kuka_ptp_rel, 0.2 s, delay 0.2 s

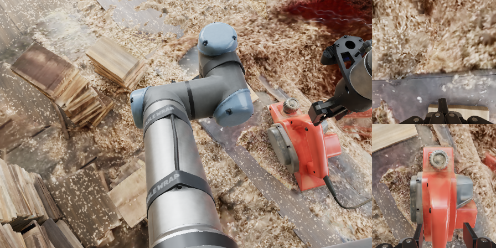R joints -46 -86 -108 -76 90 34, 417 -59 208, 0 0 -100, 17 -99 0, 52. L joints -84 -105 -111 -59 88 -113, 514 180 55, -8 -4 -100, 88 47 -9, 0. Camera 194 281 811, 37 -3 -93, -9 -100 0

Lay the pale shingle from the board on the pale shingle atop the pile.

R: PTP_REL {A1 0.00, A2 0.09, A3 0.21, A4 -0.31, A5 0.00, A6 0.00}
R: GRIP(52.0)
